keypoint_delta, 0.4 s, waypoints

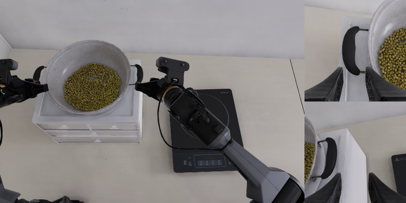R 17 605 355, -26 69 67, 94 33 2, 33. L -362 610 355, 7 76 65, 99 -11 3, 27. Camera 935, 0 90 44, 100 0 0

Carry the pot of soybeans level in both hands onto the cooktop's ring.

R459497512507499505499497503 L482497508518485510510494511
